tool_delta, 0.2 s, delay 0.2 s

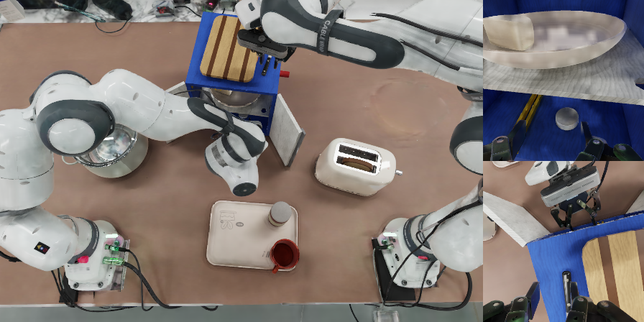R 76 672 555, 1 100 2, -93 0 37, 36. L -7 952 513, -4 46 88, 100 2 4, 63. Camera 1036, 0 94 35, 100 0 0

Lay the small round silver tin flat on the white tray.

R474515499500502494499 L491512508497502499499
